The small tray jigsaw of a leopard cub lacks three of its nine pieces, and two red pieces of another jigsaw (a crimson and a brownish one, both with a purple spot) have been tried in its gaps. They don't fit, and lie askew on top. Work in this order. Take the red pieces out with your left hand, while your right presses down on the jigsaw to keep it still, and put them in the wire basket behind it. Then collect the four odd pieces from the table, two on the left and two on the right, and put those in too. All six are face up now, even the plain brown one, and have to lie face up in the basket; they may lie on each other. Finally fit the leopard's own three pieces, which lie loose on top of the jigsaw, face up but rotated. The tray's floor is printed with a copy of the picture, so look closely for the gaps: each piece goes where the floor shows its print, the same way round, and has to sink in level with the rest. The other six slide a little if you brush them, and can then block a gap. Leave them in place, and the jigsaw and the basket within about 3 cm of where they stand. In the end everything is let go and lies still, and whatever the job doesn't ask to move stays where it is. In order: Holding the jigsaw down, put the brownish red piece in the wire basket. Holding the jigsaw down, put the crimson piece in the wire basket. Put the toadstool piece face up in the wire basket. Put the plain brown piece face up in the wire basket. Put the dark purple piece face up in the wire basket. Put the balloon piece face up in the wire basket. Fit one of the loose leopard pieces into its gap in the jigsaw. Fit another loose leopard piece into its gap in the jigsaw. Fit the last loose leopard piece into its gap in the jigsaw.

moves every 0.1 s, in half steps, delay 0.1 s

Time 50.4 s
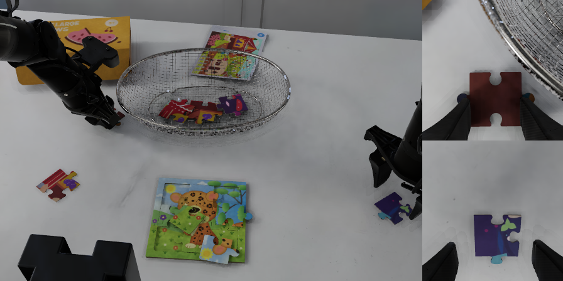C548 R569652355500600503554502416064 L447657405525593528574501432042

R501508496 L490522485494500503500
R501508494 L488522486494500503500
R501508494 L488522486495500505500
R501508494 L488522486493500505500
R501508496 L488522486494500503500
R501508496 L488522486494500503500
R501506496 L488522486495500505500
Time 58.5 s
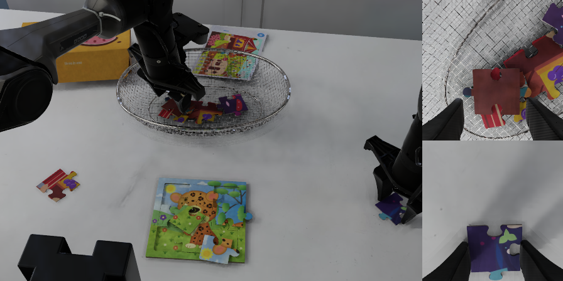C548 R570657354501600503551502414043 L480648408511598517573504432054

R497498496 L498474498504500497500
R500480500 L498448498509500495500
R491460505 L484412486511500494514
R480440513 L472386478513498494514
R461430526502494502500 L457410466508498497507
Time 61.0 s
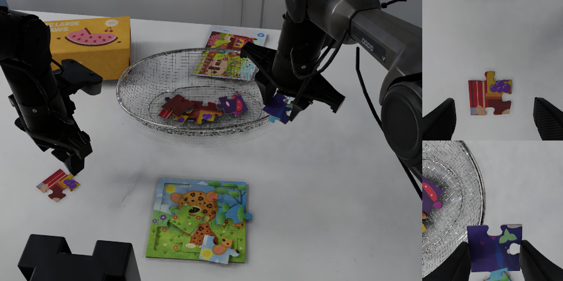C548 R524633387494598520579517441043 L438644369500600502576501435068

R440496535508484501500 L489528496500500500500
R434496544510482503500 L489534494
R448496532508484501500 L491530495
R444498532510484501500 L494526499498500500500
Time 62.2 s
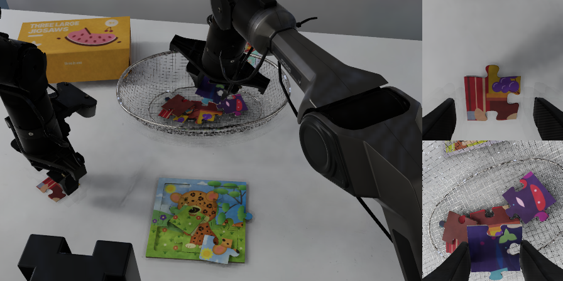C548 R497639404484593534589528465043 L435652366499600501576501435068

R484522514507484495500 L500506502
R492520511505486495500 L500506502
R495518507503488495500 L500506502
R495512507503488495500 L500506502
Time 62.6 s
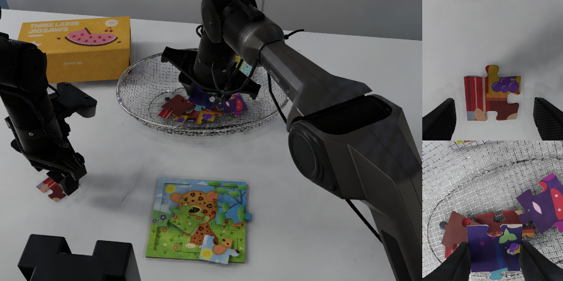C548 R494644406483592535592527472043 L435652366499600501576501435068

R495506507504490497500 L500504502
R495506507504490497500
R495508505503490495500
R495504505504492497500
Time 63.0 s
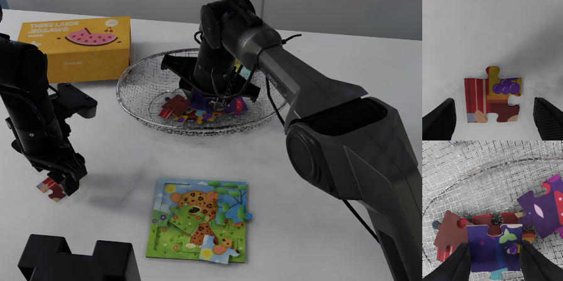C548 R494647406484593534594525476043 L435653367499600501576501435068

R495502505504492497500
R495498507502494498500
R497498505502496498514
R496498503502496498512
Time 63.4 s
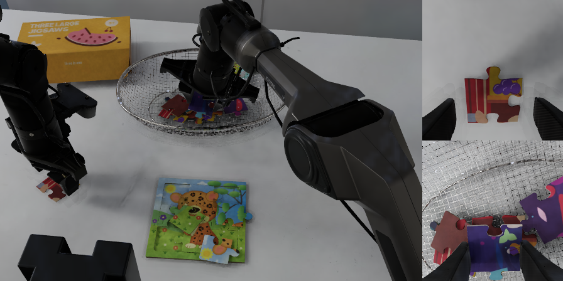C548 R494648407484593534594525478045 L435653367499600501576501436068

R498496498500496498506
R498496498
R500496498
R498496498
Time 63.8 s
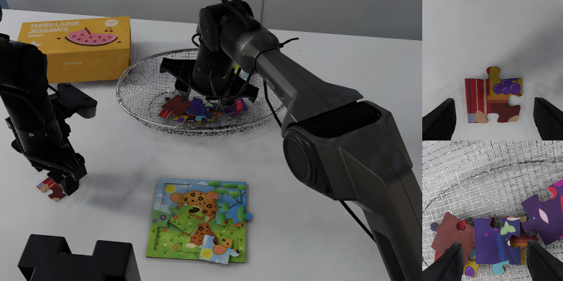C548 R494648407484593534595525479054 L435653367499600501576501435068

R498496500
R498496500
R500496498
R500496498
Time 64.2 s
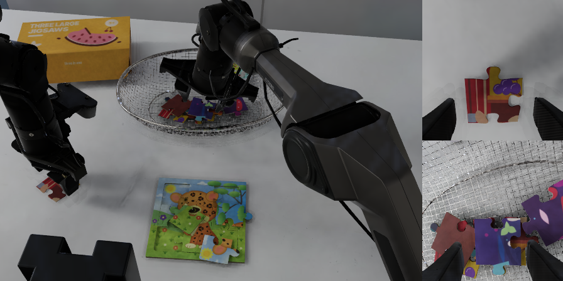C548 R494648407484593534595524479054 L435653367499600501576501435068

R500496498
R500496498
R500496498
R500496498
R500496498
R500496498
R500496498
R500496498
R500496498
R500496498
R500496498
R500496498
R500496498
R500496498
R500496498
R500496498
R500496498
hold
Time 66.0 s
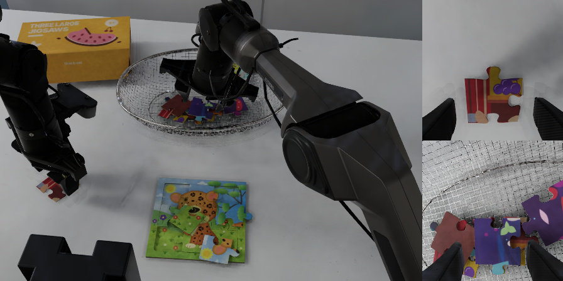C548 R494648407484593533595524480054 L435653367499600501576501435068

hold
hold
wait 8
R509480495 L500506500
R519458489 L498512502
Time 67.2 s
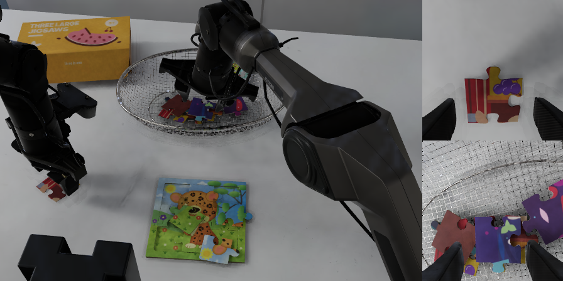C548 R494648406484593533595524480054 L435653367499600501576501435068

R532438483500502498516 L498514502
R542426482500502498516 L500512502
R547428479497502496507 L500510500
R557438474495502495500 L500508500
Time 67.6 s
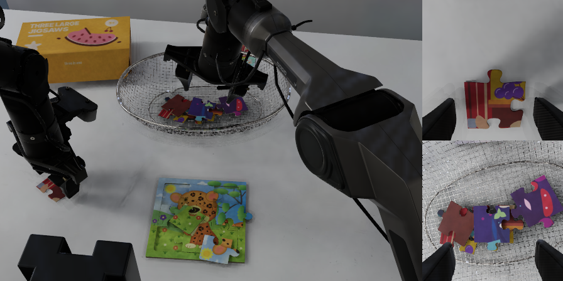C548 R498636403485593533595523480070 L434655367499600501576501435068

R566450466495502495500 L500508500
R568458466495502495500 L500506502
R573472463493502495500 L500508500
R577484460493502493500 L500508498
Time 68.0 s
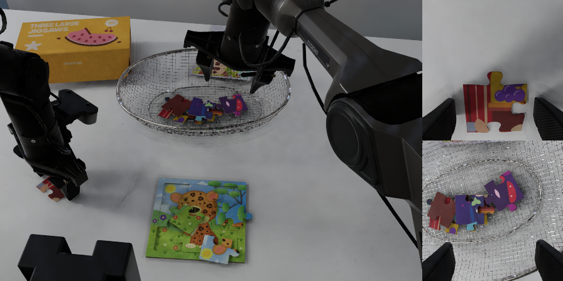C548 R507628397487594530596520479070 L434656367499600501576501435068

R579492458491502493500 L500510498
R577498458489502494500 L500510498
R579500460489502494500 L500512498
R579502458489502494500 L500514498
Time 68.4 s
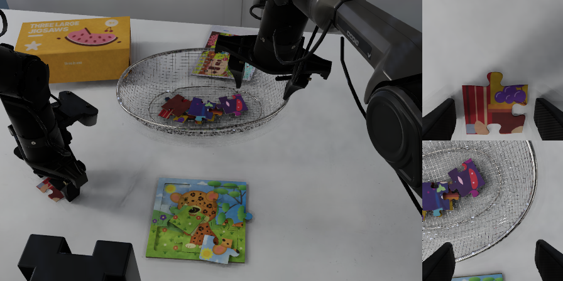C548 R519626390491596525597514478070 L434657367499600501576501435068

R578506456489502494500 L499516496
R578508454489502494500 L499516496
R576508454489502494500 L499516496
R578512456489502496500 L499516496
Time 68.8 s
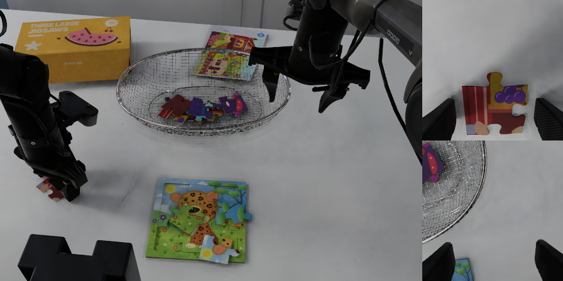C548 R532626382495598519597509477070 L434657367499600501576501434068

R578516456489502496500 L499516496
R578518456489502496500 L499516496
R577524458489502496500 L499516496500500500495
R569526464492500497500 L499516496500500500495
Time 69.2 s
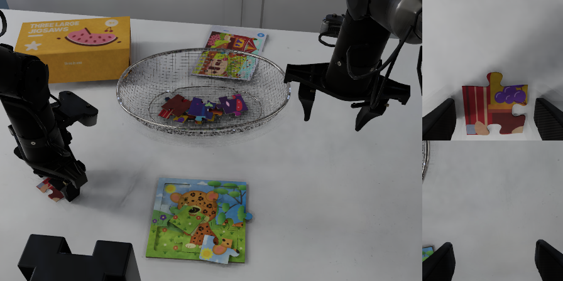C548 R544628374497599512597505476070 L434657367500600501576501435067

R562524469493500497500 L499516496500500500492
R551520478496500499500 L499516496500500500492
R533512491 L497516496498500500492
R527510494498502498500 L497516496498500500492
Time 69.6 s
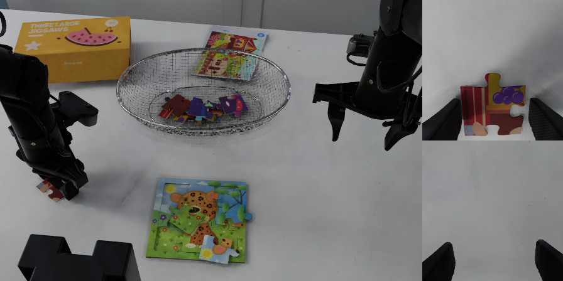C548 R553632367498600506597503476070 L435657367500600502576501435057

R525510494 L497516496498500502492
R527512492496502499500 L495516497498500502492
R527512492 L495516497498500502492
R523510495496502499500 L497516496498500502495
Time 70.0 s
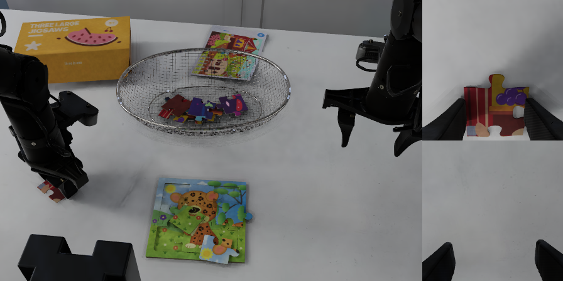C548 R557633366499600504597502476070 L435657367501600502576501435050

R520510495 L497516494498500502495
R519510493496502499500 L497516496498500502506
R519512493494500499500 L495516497
R517512493 L495516495
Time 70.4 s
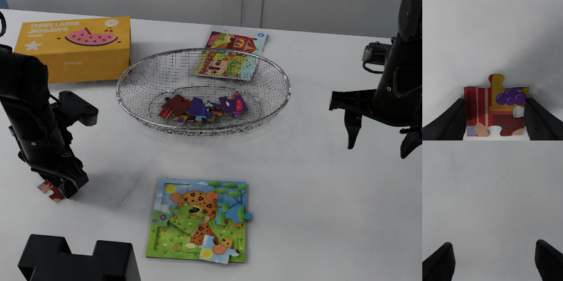C548 R559633365499600504597502476070 L435657367501600502576501435050

R516510496 L497516494
R513512494 L497516496
R512512496 L495516495
R510512497 L495516497
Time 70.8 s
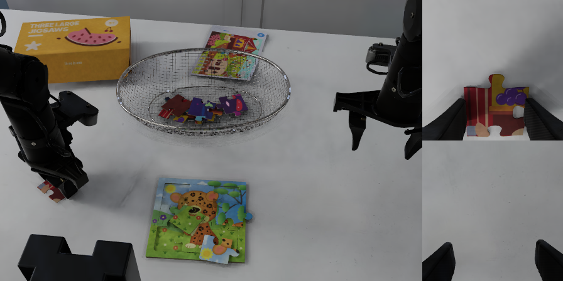C548 R560634365499600503597502476070 L435657367501600502576501435050

R508510499 L497516496
R508510499 L497516494
R508510499 L497516494
R508510499 L495516497
R508510499 L495516497
R508510499 L497516496
R504508499 L497516494
R502504500 L495516497
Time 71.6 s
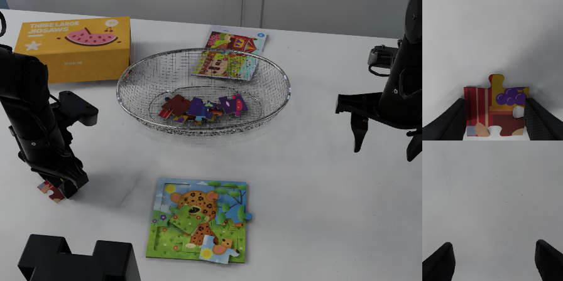C548 R561634364499600502597501476070 L435657367501600502576501435050

L495516497
L497516494
L497516494
L497516496
L498498498
L500480500
L507458503
L512436510
L533406534504500499500
L552386549508500497500
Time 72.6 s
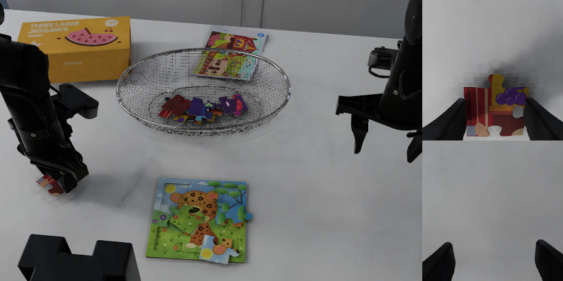C548 R561635364499600502597501476070 L436652368500600500576500435050

L570384563510500497500
L579390567510500497500
L576422562510500497500
L567452555510500497500
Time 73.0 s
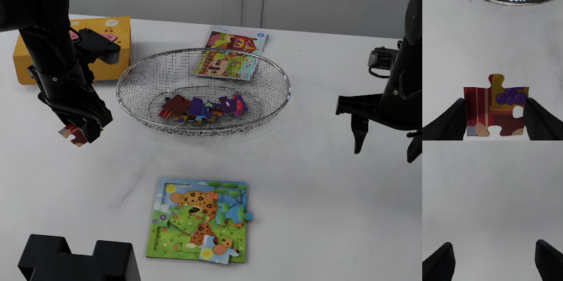C548 R561635364499600502597501476070 L448635380504600507576502435050

L562470552510498497500
L544478538508498497500
L546482540510498497500
L553486547509500495500
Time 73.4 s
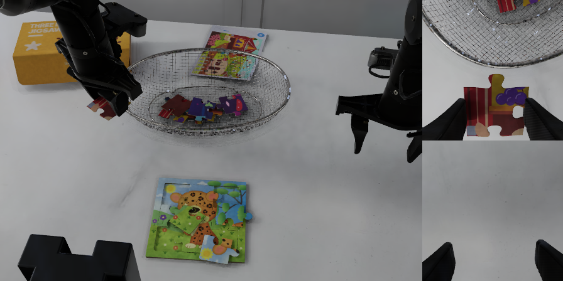C548 R561635364499600502597501476070 L457631388507599512576503435050

L565488555513500494500
L550490541509500495500
L550492541511498494500
L556492548513498492500
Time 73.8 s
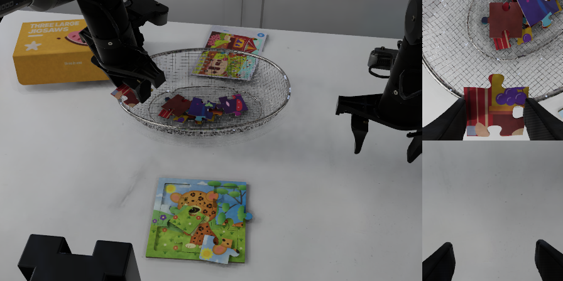C548 R561635364499600502597501476070 L466631396510598516576503435050

L565492557515498492500
L553492545513500492500
L546512540509500495500
L542528536
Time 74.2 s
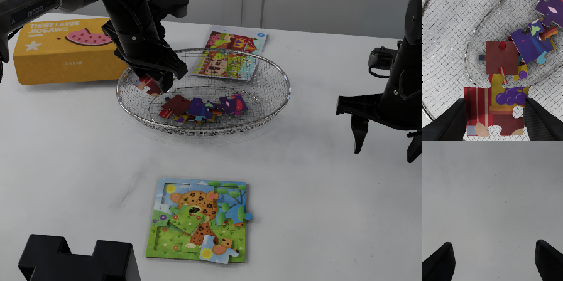C548 R561635364499600502597501476070 L474632404513597521576504435050

L541536534
L537532529
L527524518502498500500
L516518512
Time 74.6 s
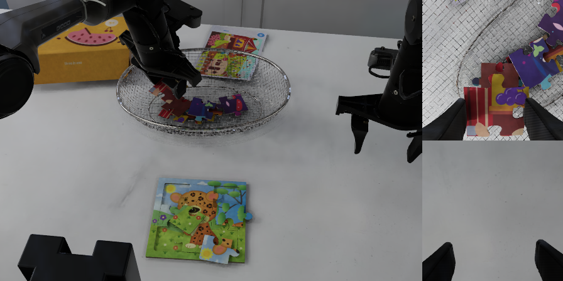C548 R561635364499600502597501476070 L479641408513597521576504435050

L511514508500498500500
L509510507
L509508505500500502500
L507502503
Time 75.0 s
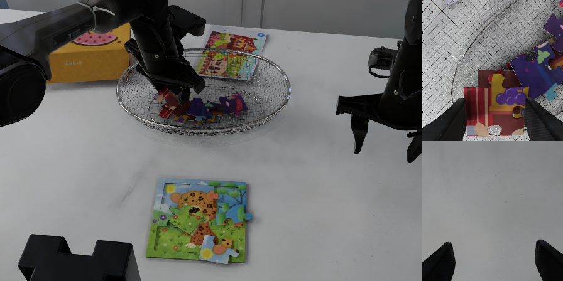C548 R561635364499600502597501476070 L480645409512597520576503435050

L507500503
L506502501
L506500501
L506500501500500502500
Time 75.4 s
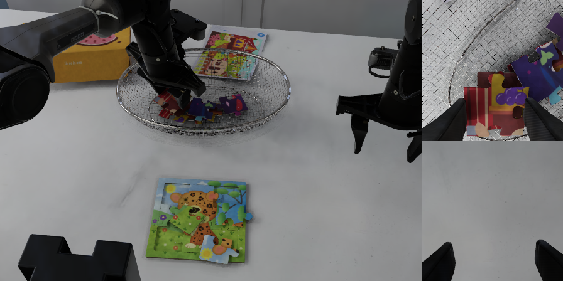C548 R561635364499600502597501476070 L480647409512597519576503435050

L506500501498500502500
L506496499498500502514
L504490497500500502512
L504488499500500502506
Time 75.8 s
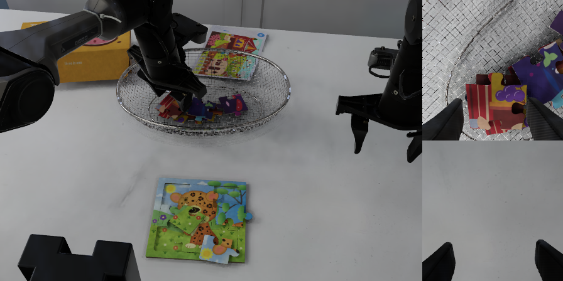C548 R561635364499600502597501476070 L480649409511598517576503435058

L506486499
L506486499
L504488499
L504488499
